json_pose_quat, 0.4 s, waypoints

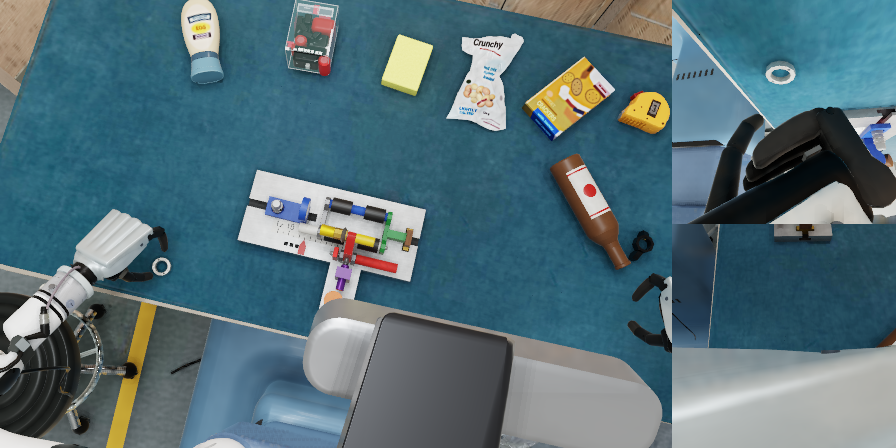R 335 -420 191, 4 57 -82, 100 -6 1, 29, tips -31 79 135, -35 123 134, -30 80 72, -46 83 67, -64 89 60. L 275 332 61, -15 -63 -76, 97 -23 0, 40, tips 35 72 136, 39 128 134, 32 81 71, 49 85 65, 65 90 57. Camera 194 1 1125, 19 4 -98, 20 -98 0
{"right": {"position": [0.335, -0.420, 0.191], "rotation": [0.204, -0.694, -0.654, -0.223], "gripper": 0.029, "thumb": [-0.031, 0.079, 0.135], "index": [-0.035, 0.123, 0.134], "middle": [-0.030, 0.080, 0.072], "ring": [-0.046, 0.083, 0.067], "little": [-0.064, 0.089, 0.060]}, "left": {"position": [0.275, 0.332, 0.061], "rotation": [0.217, 0.736, 0.581, -0.272], "gripper": 0.040, "thumb": [0.035, 0.072, 0.136], "index": [0.039, 0.128, 0.134], "middle": [0.032, 0.081, 0.071], "ring": [0.049, 0.085, 0.065], "little": [0.065, 0.090, 0.057]}}

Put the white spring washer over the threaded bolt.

{"right": {"position": [0.335, -0.421, 0.191], "gripper": 0.030, "thumb": [-0.031, 0.080, 0.135]}, "left": {"position": [0.272, 0.336, 0.008], "rotation": [0.213, 0.739, 0.579, -0.271], "gripper": 0.037}}
